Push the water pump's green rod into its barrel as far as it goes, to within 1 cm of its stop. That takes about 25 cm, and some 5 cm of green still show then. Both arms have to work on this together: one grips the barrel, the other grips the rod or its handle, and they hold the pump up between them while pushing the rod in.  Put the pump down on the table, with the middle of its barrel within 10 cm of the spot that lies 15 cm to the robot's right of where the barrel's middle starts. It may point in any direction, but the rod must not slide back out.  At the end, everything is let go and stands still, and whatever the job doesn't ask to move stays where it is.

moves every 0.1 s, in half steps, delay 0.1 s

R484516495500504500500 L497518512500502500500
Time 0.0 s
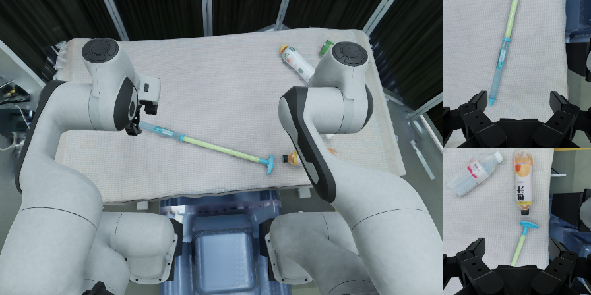C572 R559707339500600498503498400085e561623221 L437706341498600502496502400085e436622222

R470534492500508500500 L496538524500506500500
R447564486500512500500 L491570543498510500500
R437578484502514500500 L490586551498512498500
R429594483502518498500 L490600555500514498500
R429600483502520498500 L490604553500516498500
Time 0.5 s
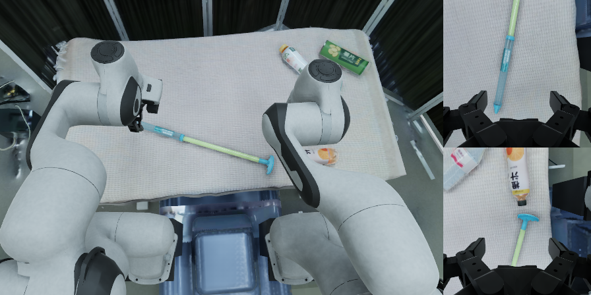C572 R548720336500600498493498400085e561623223 L435720349499600501488501401085e435618236

R435608485500518500500 L491610547500516498500
R443610488500518500500 L491612545498516498500
R456608493500518500500 L494608536500514498500
R462604493502518500500 L498600528500512498500
R478584498502514500500 L499580516500510498500
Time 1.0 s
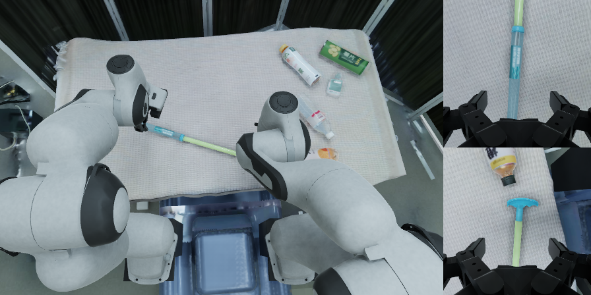C572 R534747332500600498476498403085e558617238 L433748359500600500475500403085e435615265

R488568499502510500500 L499564510500508500500
R496540504500506500500 L499538508
R498526502500504500500 L502524504500504500500
R500510502 L500510502
L500504502
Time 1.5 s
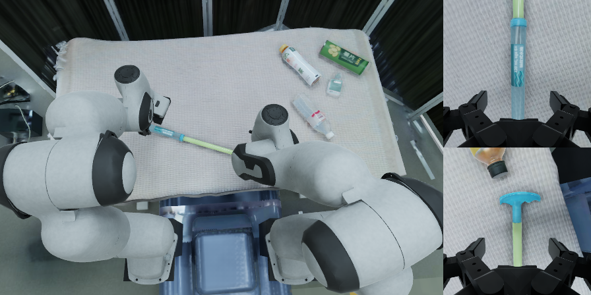C572 R531760331500600498470498405085e554615255 L433761360500600500469500405085e435617278

hold
hold
hold
R500520500500500500483 L490516505500500498493
R500538498500498500483 L481534509500500498493
R502558498500498500487 L471554512
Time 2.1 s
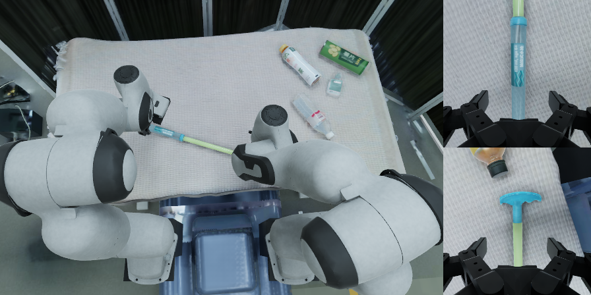C572 R531762331500600498470499405077e554615259 L432763361501600500469500405080e435618280

R502564500500498498495 L473560512
R502556502 L481554511
R498550502 L487548507
R502530504 L496532504
R502520502 L500520502
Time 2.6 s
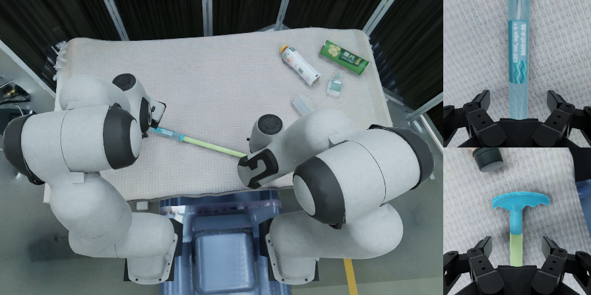C572 R531776331501600498471498404067e553618279 L427776362501600500469500405078e434623294

R502508504502500500460 L500508502502500500460
R498506502500498500460 L500506502502500500460
R498504500500500500460 L500504500500500500460
R500502500500500500460 L500502500500500500460
R502500502500500500460 L500500502500500500460
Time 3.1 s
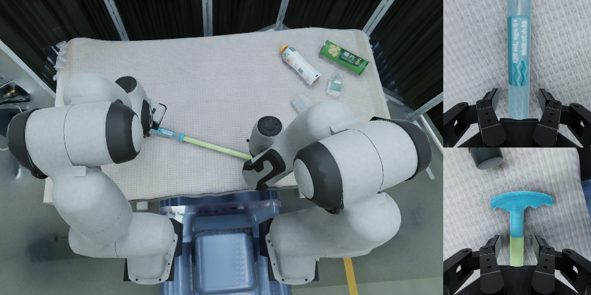C572 R531778331501600499471499404041e554619284 L427778363501600500469501405051e434625297

R502500500500500500464 L500500500500500500460
R502500500500500500473 L500500500500500500462
R500500500500500500482 L500500500500500500471
R500482500500500500482 L500482500500500500472
R500466500500500500482 L500466500500500500472
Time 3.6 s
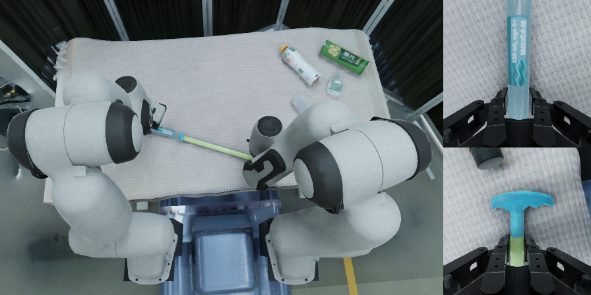C572 R532778331500600499471499404018e554619282 L427778363501600500469501405028e434624295

R500440500 L500440498
R500432496 L500432496
R500438496 L500438494
R500450498 L500448496
R502470498 L500470496
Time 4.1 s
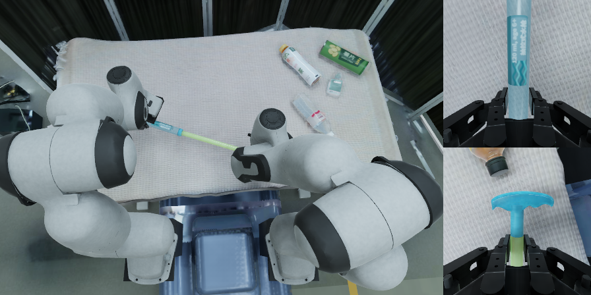C572 R531764331501600499471499404018e552615261 L426764363501600501469501405028e434619284

R500482498 L500482498
R500494498 L500494498
hold
hold
hold
R494498506 L510498501
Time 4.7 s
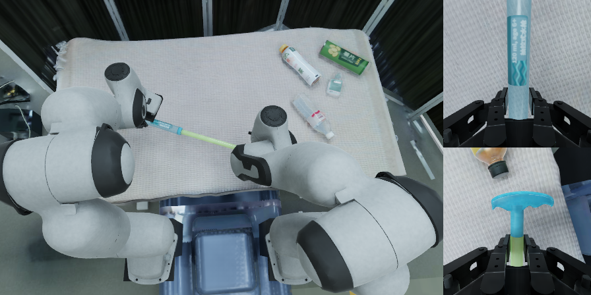C572 R532761331501600499471499404018e552615256 L427761363501600501469501405028e434618280

R489498511 L520498501
R476498522 L540498503
R468500532 L552500504
R459500539 L564500504
R459500539 L568500505
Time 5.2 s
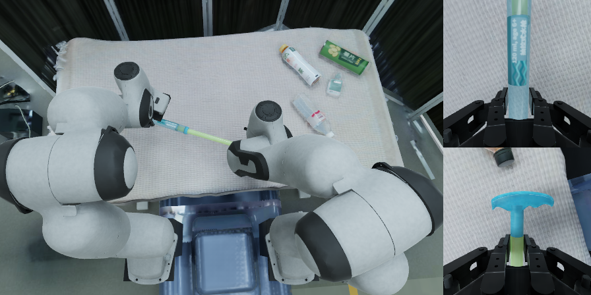C572 R527761336500600499472499404018e552615260 L434761363501600501469501405028e436618280

R457500539 L570502505
R459502539 L570502505
R457502541 L568500507
R459502541 L568500507
R461500537 L562500504
